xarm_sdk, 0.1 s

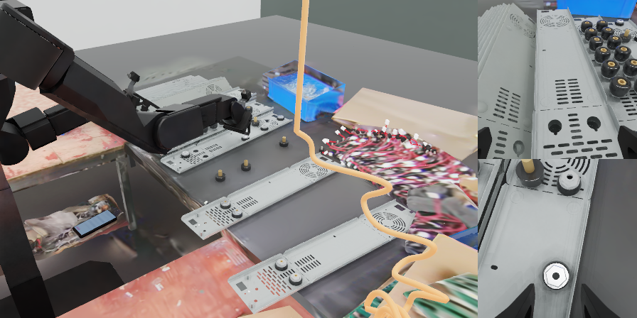R 649 -22 50, 58 21 -79, 34 -94 -1, 37. L 437 238 112, 93 3 -38, 4 -100 1, 99. Camera -131 -1038 687, 52 69 -50, 80 -60 -1
right.set_servo_cartesian([648.6, -21.7, 50.5, -179.5, -37.8, 19.3])
right.set_gripper_position(311)
left.set_servo_cartesian([437.2, 237.8, 111.9, 179.1, -68.0, 2.9])
left.set_gripper_position(843)

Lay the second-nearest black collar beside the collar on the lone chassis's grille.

right.set_servo_cartesian([654.4, -18.7, 43.5, -179.4, -37.8, 19.3])
right.set_gripper_position(304)
left.set_servo_cartesian([435.7, 237.7, 109.9, 179.1, -67.9, 2.9])
